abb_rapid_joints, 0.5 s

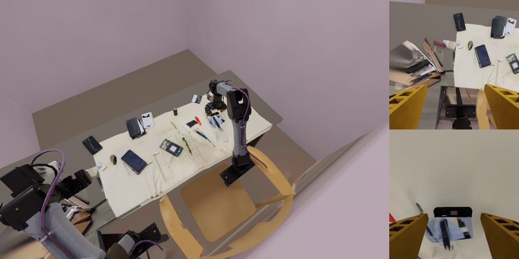R joints -20 126 95 -61 0 -7, 385 -452 20, -2 1 -100, -23 -97 -1, 83. L joints 13 77 98 -84 6 10, 271 357 310, 47 0 -88, 2 -100 1, 93. Camera -105 67 939, 43 -30 -85, -58 -82 0
T_ROB_R: MoveAbsJ [-20.5,125.8,95.3,-60.6,-0.3,-6.8], vmax, fine, tool0;
T_ROB_R: g_MoveTo 83.3;
T_ROB_L: MoveAbsJ [13.1,76.9,98.2,-83.9,5.9,10.2], vmax, fine, tool0;
T_ROB_L: g_MoveTo 93.0;

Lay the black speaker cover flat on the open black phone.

T_ROB_R: MoveAbsJ [-20.6,126.2,93.5,-57.8,-0.3,-7.2], vmax, fine, tool0;
T_ROB_R: g_MoveTo 81.9;
